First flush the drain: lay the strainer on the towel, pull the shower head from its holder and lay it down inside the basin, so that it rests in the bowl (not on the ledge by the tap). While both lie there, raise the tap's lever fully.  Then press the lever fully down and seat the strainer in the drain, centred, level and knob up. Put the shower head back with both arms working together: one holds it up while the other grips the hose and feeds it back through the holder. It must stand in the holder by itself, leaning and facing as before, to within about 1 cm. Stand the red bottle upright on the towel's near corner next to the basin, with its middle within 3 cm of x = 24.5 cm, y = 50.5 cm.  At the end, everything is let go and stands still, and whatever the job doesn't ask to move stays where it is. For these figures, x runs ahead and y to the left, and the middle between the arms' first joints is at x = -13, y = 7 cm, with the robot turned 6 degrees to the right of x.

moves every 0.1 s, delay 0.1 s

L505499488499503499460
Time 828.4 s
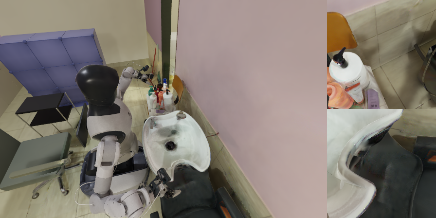C546 R515699313580528553555500416127e406733294 L474687534594529483483500402126e375729510

L509498476499506498460
L516496458498510496460e489496501
L520495446497513494460e488494502
L522499439498515496460
L523498438498516496463
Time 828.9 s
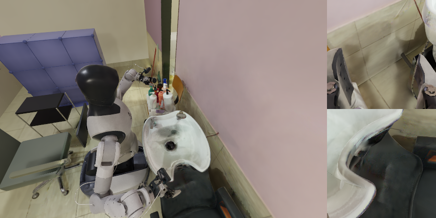C546 R515699313580528553555500416127e406733294 L482684513592521466466498406054e375729510

L523495437497516494479
L523495437497516494491
L522496438497516495500
L521495440498515495500
L516496454498511496500
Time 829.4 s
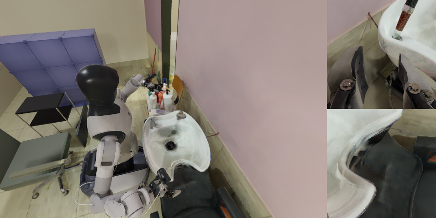C546 R515699313580528553555500416127e406733294 L493682483581510443443499418033e383730511

L511497466498509497500
L505499483499504498500
L502500494
hold
hold
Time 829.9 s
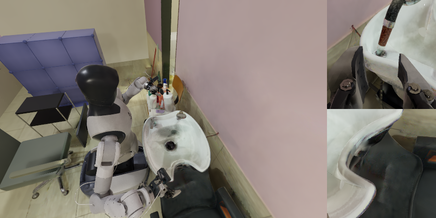C546 R515699313580528553555500416127e406733294 L496681475578507437437499422033e390729512

hold
L502503488505502505500
L503506477511504509500
L504510458520508515500
L506514447525510520500
L506514441528511522500
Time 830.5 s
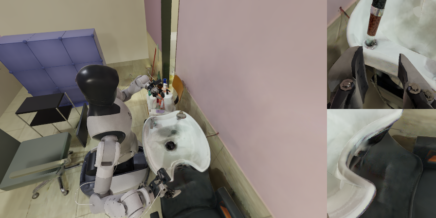C546 R515699313580528553555500416127e406733294 L498686460567537436430502428033e403717520

L508514442528510522500
L508514439529511523500e600436482
L508514434531512523500e594412472
L509522435533513523500e580397461
L510531438535512523500e569393442
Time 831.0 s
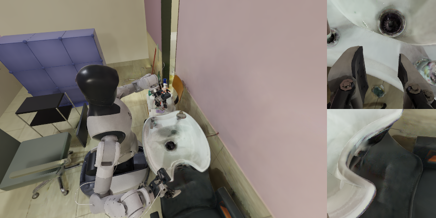C546 R515699313580528553555500416127e406733294 L500694432535580451417502444033e439687516

L512545446533511520500e556417432
L514554455529510515500e544445425
L512559468521508509500
L510559474515508506500
L508564479511509505500
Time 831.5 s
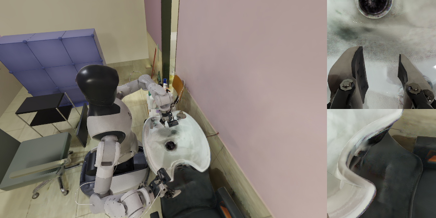C546 R515699313580528553555500416127e406733294 L505719410509599486408502461033e460665489

L507567485508510505500e511515465
L507569495506510504500e507517477
L507569502505510502500
L510567507503510501500
L512564509503511502500
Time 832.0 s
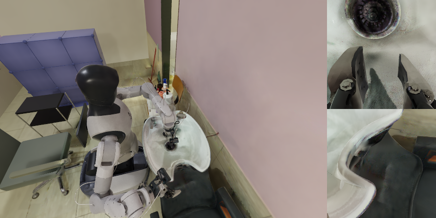C546 R515699313580528553555500416127e406733294 L510752406503600494402502481033e464674475

L512549509503509502500e501518485
L510535507502506501500
L507516506
L501506503
hold
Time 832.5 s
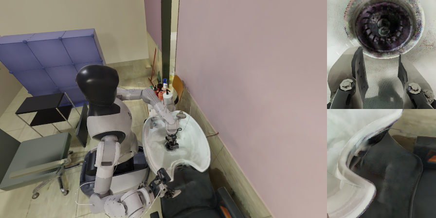C546 R515699313580528553555500416127e406733294 L514766409502600497400501491033e465682470

hold
L500510500
L499520499
L498531499
L498537499
L497531501
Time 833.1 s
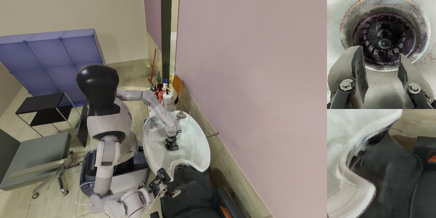C546 R515699313580528553555500416127e406733294 L514777408502600496400502491033e464686468

L498523501
L500511501
L499505501
hold
hold
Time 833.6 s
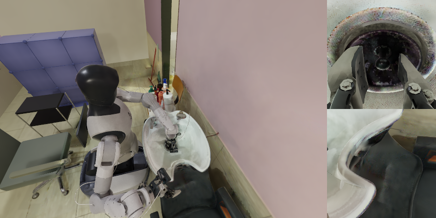C546 R515699313580528553555500416127e406733294 L513782408502600497400501491033e463690466

R500500500500500500460 L500501501500500500468
R500500500500500500460 L500501501500500500468
R500500500500500500460 L500500501500500500480
R500500500500500500464 L500500500500500500487
R500500500500500500476 L500500500500500500487
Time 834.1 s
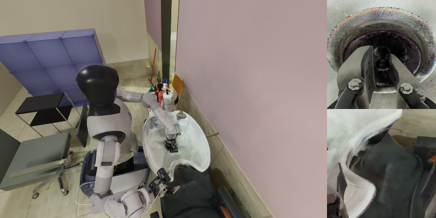C546 R515699313580528553555500416073e406733294 L513782408502600496400501491014e463690466

R500500500500500500488 L500500500500500500487
hold
hold
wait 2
L500487500
L500473500
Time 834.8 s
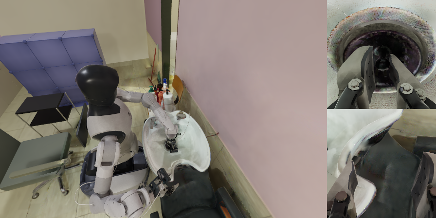C546 R515699313580528553555500416061e406732294 L513782408501600497400501491014e464688467

L497452496499496500490
L493439493498492499490
Re495495497 L491432491498490498490
Re494495496 L490430491498490499490
L491429493497490499490
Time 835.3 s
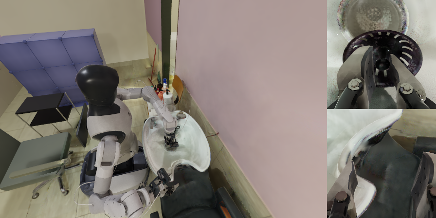C546 R515699313580528553555501416061e405732294 L508754406501600495403500476014e464675475

L494428496496490498490
L494429504495490496490
L494430510493490495490e487459529
L494433519491490495490e480460539
L495435526490491493490
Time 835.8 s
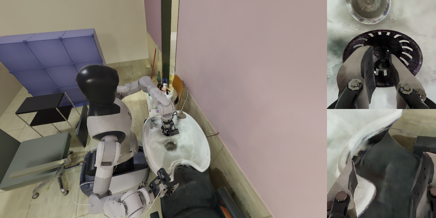C546 R515699313580528553555501416061e405731293 L505720410507599486409500458014e458660488

R502497506496496496500 L492442536489491493490
R504494512492491492500 L489447542489491494490
R508490521487486487500 L486463553493490495490e456486553
R510487527483482484500 L484476559495490496490e451490550
R511486531481479482500 L483490564498491498490
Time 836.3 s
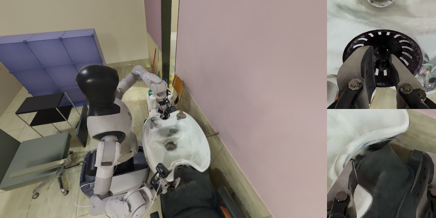C546 R517694321574525563568475431061e408727290 L499699433520594473418501442014e440652513

R512485531481479481500 L483498565499491499490
R512486532481479481500 L481503565499492499490
R511486532481479480500 L481504565499492499490
R510494540477476477500e500419465 L479512564500492500490
R509496553473471473500e522436477 L479518562501493501490
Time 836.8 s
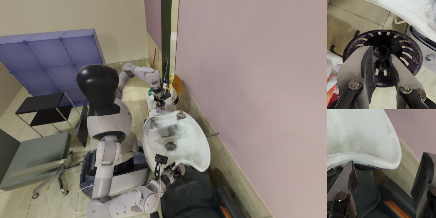C546 R523685332564522573568439459061e415713281 L491700467525594475428501431014e416658531

R507499561472468469500e533450486 L476528557502494503490
R506501562473468467500e537458492 L476535553502494503490
R504506560475470466500e535464496 L474543547503496504490
R503510555479473466500e532469499 L474547542503497505490
R503514547485479469500 L474550538503497506490
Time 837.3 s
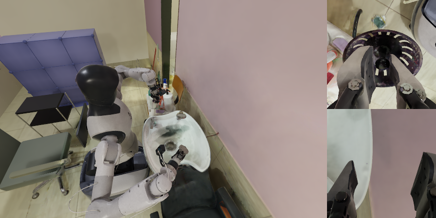C546 R526683357542524587529405512061e426695277 L480718493522596482433502426014e394667537

R505514540490484472500 L474551538503497506490
R505515539491485472500 L473552537503497506490
R505516539492485471500 L473552537503497506490
R504517540493486471500 L475554536503498505490
R504518540493486471500 L477555536503498505490
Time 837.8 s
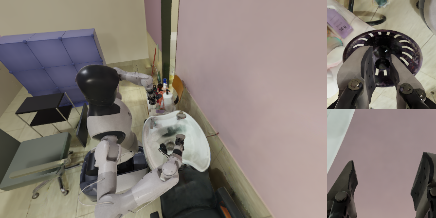C546 R528688378530518594470409527061e439684280 L468744513515598490436502423014e383671537

R502519542495487470500 L481558532503498506490
R501520543496488470500 L485561529503498506490
R497523545499490470500 L490564525502499505490
R497523547501491469500 L493565523502499505490
R494526547503491470500 L496565521502499505490
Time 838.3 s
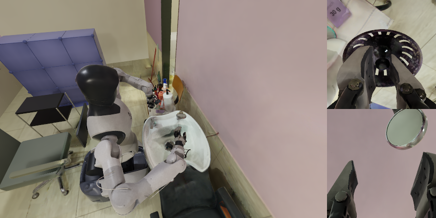C546 R527696400519508598419444520061e455678288 L463774527509600495437502422014e387674537

R493525547505492471500 L498564519503499505490
R494520536504494479500e530498528 L498550516503499504490e525521499
R495514526503495486500e523493524 L497535511502500503490e515521498
R499509511500498493500 L500517505
R500505503 L501506501
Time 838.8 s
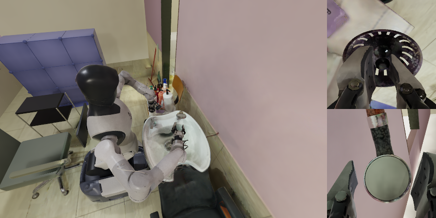C546 R524704417510497599404475509061e468677300 L462796534503600499438501422014e399680537

R501503499 L502500500
L502499499
L502499499
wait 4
R503500510500500496500 L501511502
R505500520499500492500 L502523505
R508499538499500487500 L497527505
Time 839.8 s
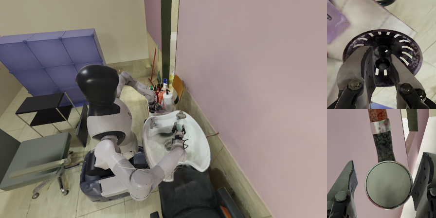C546 R526705420511497599403480510061e472675306 L464799534504600498438501422014e402682537

R511501548498500484500e529457566 L496523504
R507504546496499487500 L497513503
R507503539498500493500 L497505503
R504500531e509491535 L498501502
R501498526e505487534 L498501501
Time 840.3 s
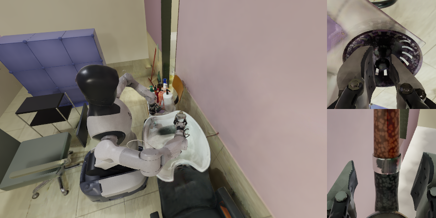C546 R530705441511496599401496510061e481665326 L463805535504600499438501422014e405685536

R500501513 L498501501
R501500504 L498501501
L498501501
hold
hold
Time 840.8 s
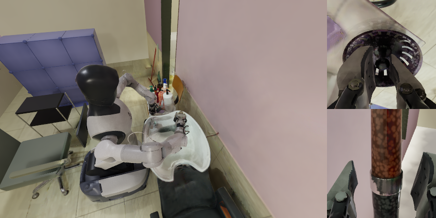C546 R530705444510497599401497510061e482663332 L463805535503600499438501422014e405685536

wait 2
R500500500500500500460 L500500501500500500519
R500500500500500500460 L500500501500500500519
R500500500500500500460 L500500500500500500516
R500500500500500500466
R500500500500500500466
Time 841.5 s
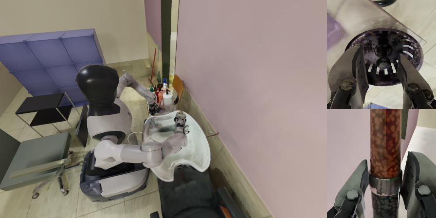C546 R530705444510497599401497510035e482662332 L463805535503600499438501422032e404684536

R500500500500500500466
hold
R499497498 L499486497
R499494497 L499473495
R499491496e496485507 L502467494
R499489495e495483509 L504468493
